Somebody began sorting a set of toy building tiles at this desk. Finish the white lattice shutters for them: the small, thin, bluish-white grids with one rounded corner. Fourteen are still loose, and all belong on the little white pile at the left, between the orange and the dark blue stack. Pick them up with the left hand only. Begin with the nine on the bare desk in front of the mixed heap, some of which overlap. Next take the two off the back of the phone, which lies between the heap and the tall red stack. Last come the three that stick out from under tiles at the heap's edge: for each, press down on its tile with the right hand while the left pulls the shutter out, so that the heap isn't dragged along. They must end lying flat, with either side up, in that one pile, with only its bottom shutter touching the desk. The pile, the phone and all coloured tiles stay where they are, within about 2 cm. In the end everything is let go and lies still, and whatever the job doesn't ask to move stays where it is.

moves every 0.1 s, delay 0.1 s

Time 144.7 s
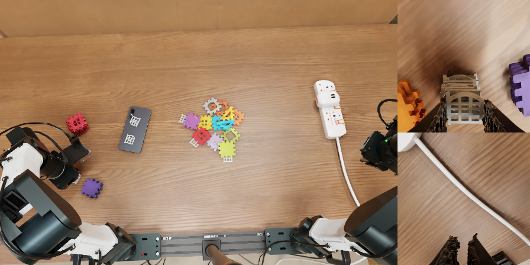C571 R612696295499600499578500437006 L399720288501600499578498437027

hold
hold
hold
L500499501500500500520
L500499501500500500520
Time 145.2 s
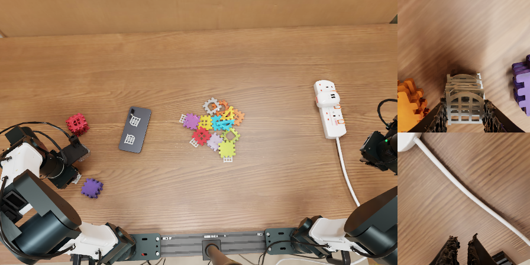C571 R612696295499600499578500437006 L398720288501600499578499437032

L501499500500500499511
L501500500
hold
hold
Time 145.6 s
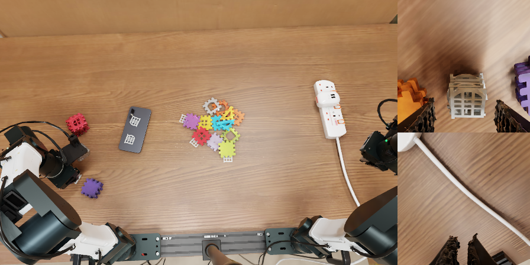C571 R612696295499600499578500437006 L398720289500600500578500437046

L501497500501500501500
L499492501503500502500
L498487502504500503500
L497482504506500505500
L505478508505499504500
